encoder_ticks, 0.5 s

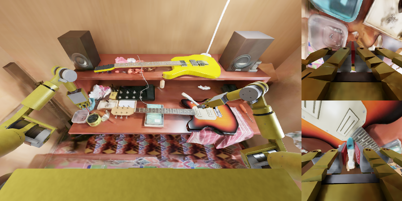R joints -70 72 -106 113 34 -96 -11, 547 -375 139, 39 32 -86, -63 77 0, 19. L joints -132 -67 123 -77 -38 104 -48, 542 491 94, 0 0 -100, 39 -92 0, 0. Torso joints 358. Base. Head 0 49. Camera 62 0 752, 66 0 -75, 0 -100 0
1251,2867,847,3338,2435,958,1925,19,546,1280,3449,1172,1612,3228,1506,0,358,0,0,2048,2048,2602

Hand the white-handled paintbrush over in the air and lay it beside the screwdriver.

1223,2789,1035,3272,2482,965,1870,15,546,1281,3449,1172,1612,3228,1507,0,358,0,0,2048,2048,2601
